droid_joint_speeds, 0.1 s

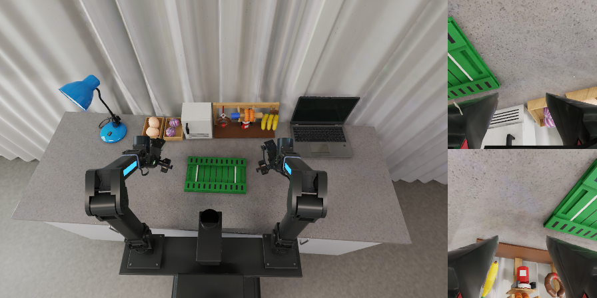R joints -4 95 47 -19 -10 -22, 342 -250 136, 39 13 -91, -33 95 0, 59. L joints 4 96 49 -19 9 23, 352 244 140, 39 -14 -91, 36 93 1, 60. Camera -133 -39 1094, 50 0 -86, 0 -100 0

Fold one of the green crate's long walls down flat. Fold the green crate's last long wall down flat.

[0.00, 0.00, 0.01, 0.00, 0.00, 0.00, 0.28, 0.00, 0.00, -0.02, 0.03, 0.01, 0.00, 0.28]
